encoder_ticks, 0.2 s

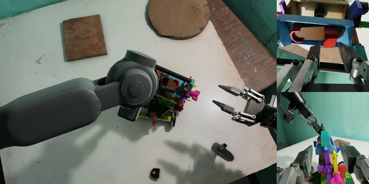R joints -43 17 -16 111 63 19 -31, 426 -70 252, 38 93 0, 93 -38 1, 48. L joints -36 -38 63 -119 32 -38 62, 487 101 225, 44 -22 -87, 34 94 -7, 31. Camera 183 140 922, 33 2 -94, 6 -100 0
1564,2240,1871,3316,2769,2267,1694,48,1639,1612,2764,692,2410,1620,2755,31

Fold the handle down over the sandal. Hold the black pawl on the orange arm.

1564,2240,1871,3316,2769,2267,1694,48,1618,1625,2758,680,2380,1614,2768,31
